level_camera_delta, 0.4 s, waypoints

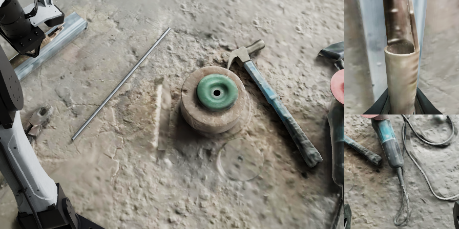R 352 509 72, 20 89 41, 88 2 -47, 98. L -330 749 448, -3 100 0, 71 3 -70, 21. Camera 804, 0 93 35, 100 0 0

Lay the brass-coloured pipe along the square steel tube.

R500500500500500500501 L499512503498502497489
